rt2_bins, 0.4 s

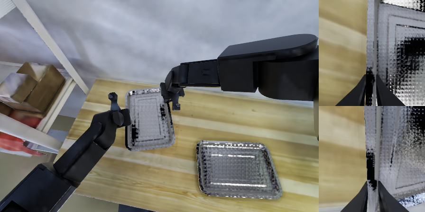R 584 -9 67, -3 25 -97, -10 96 25, 16. L 490 174 69, 45 -18 -88, 11 -96 25, 15. Base. Camera 221 24 647, 50 1 -87, -1 -100 -1

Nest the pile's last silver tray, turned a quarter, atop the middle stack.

0 128 128 128 128 128 128 255 128 128 128 128 128 128 255 123 125 120
